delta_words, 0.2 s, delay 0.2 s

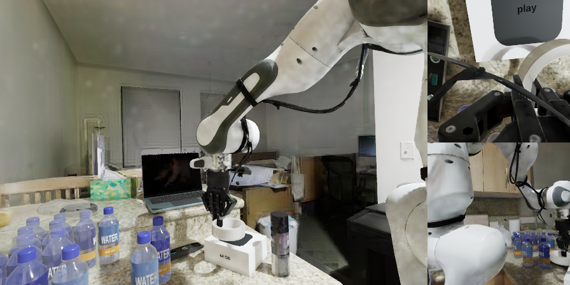R 5 246 646, -4 100 1, 74 4 -67, 13. Camera 386, 0 -1 100, 100 3 0

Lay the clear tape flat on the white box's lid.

R right 30 down 36 away 85 tipnear 1 cw 4 tipright 2 close 12
